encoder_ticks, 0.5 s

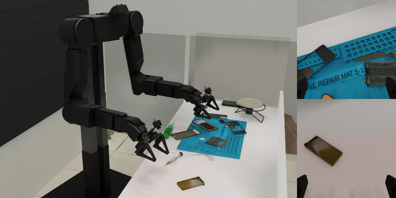R joints -6 10 0 -86 -1 1 34, 607 -275 123, 84 -8 -53, 0 -99 15, 99. L joints 6 -8 -1 87 -1 -1 -33, 609 254 124, 85 6 -52, -2 -99 -15, 99. Torso joints 20. Base. Camera 1221 -1296 797, -51 79 -34, 84 55 0
1985,2158,2051,1065,2037,2058,2437,99,2111,1962,2038,3033,2035,2036,1667,99,20,0,0,2048

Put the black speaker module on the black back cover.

1985,2158,2051,1065,2037,2058,2437,99,2111,1962,2038,3033,2035,2036,1667,99,20,24,-2,2035
